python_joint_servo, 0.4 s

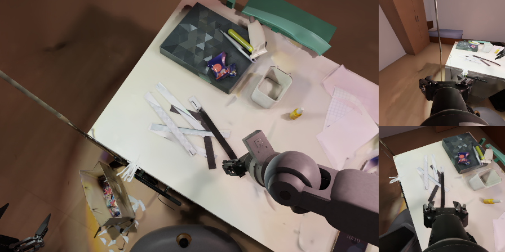R joints 10 33 -77 117 109 -38 41, 416 -165 66, 31 16 -94, 50 -87 1, 76. L joints 130 -70 -73 -135 -28 31 30, 297 343 155, 77 -21 -60, -27 -96 -1, 102. Camera 303 -30 890, 23 -1 -97, -5 -100 0
right.servo_j([0.171, 0.576, -1.341, 2.035, 1.910, -0.672, 0.708])
right.gripper.move(0.076)
left.servo_j([2.266, -1.230, -1.280, -2.364, -0.481, 0.533, 0.522])
left.gripper.move(0.102)

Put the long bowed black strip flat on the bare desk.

right.servo_j([0.171, 0.576, -1.343, 2.036, 1.909, -0.669, 0.710])
right.gripper.move(0.067)
